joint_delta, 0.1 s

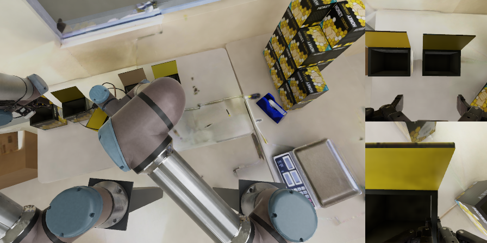R joints 140 -19 74 -150 -91 160, 429 356 165, 7 5 -100, 91 -41 4, 9. L joints 130 -46 108 -154 -96 -158, 408 699 295, 6 -7 -100, 25 -96 8, 88. Camera 66 -21 1192, 30 4 -95, 1 -100 -3

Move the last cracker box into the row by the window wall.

R488586319607489718491 L500500500500500500499
